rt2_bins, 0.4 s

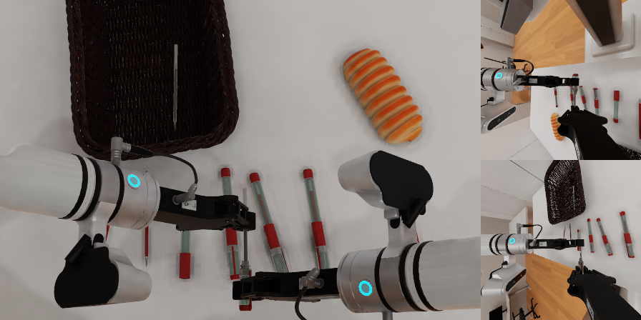R 215 1 139, -1 71 -70, 1 -70 -71, 13. L 290 6 136, 1 -71 -71, -2 71 -71, 3. Camera 150 -2 848, 28 2 -96, 2 -100 -1

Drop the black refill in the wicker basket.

0 128 128 128 128 128 128 255 155 129 128 128 128 128 255
